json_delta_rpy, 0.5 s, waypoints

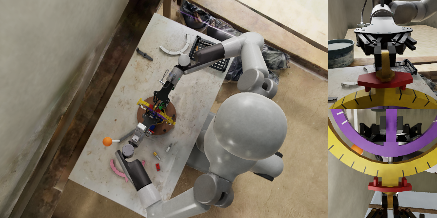R 359 0 355, 13 98 -15, -99 13 -1, 8. L 361 15 241, -12 -96 -27, -99 13 0, 14. Camera 256 127 1434, 6 -12 -99, -91 -42 0

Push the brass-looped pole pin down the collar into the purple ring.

{"right": {"position": {"x": -0.3, "y": 0.6, "z": -3.2}, "rotation": {"roll": -0.4, "pitch": -0.2, "yaw": -0.6}, "grip": 0.34}, "left": {"position": {"x": 0.0, "y": 0.0, "z": 0.4}, "rotation": {"roll": 0.5, "pitch": -0.2, "yaw": 0.0}, "grip": 0.44}}
